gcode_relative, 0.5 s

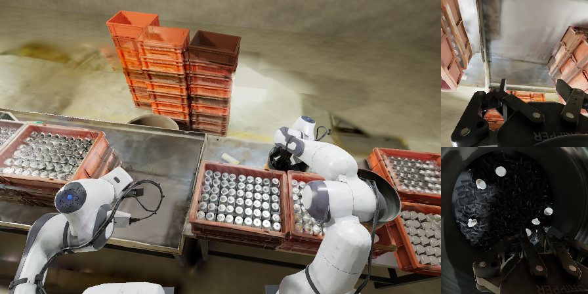R 633 -335 108, -9 19 -98, -44 87 21, 26. L 348 359 362, 49 0 -87, 1 100 1, 88. Camera -42 33 1126, 62 -3 -78, -2 -100 3

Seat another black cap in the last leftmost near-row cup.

T1 G91 G1 X-0.9 Y1.5 Z-8.1 A0.0 B0.0 C0.0 S25.1
T2 G91 G1 X0.0 Y0.0 Z0.0 A0.0 B0.0 C0.0 S88.4
